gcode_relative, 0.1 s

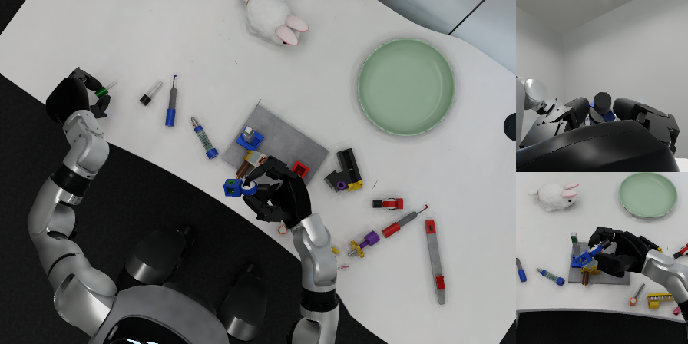R 284 19 233, -32 81 49, 90 42 -10, 25, tips -10 58 134, -11 92 132, -47 33 64. L 306 368 72, 42 -23 -88, 47 88 -1, 13, tips 3 71 122, 6 92 129, 44 39 55. Camera 242 -26 1392, 6 4 -100, 50 -87 0

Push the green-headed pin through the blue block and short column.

T1 G91 G1 X1.9 Y2.4 Z-6.5 A-5.1 B-4.9 C-1.1 S0.0
T2 G91 G1 X-1.5 Y8.0 Z-1.7 A0.1 B0.1 C0.4 S0.0
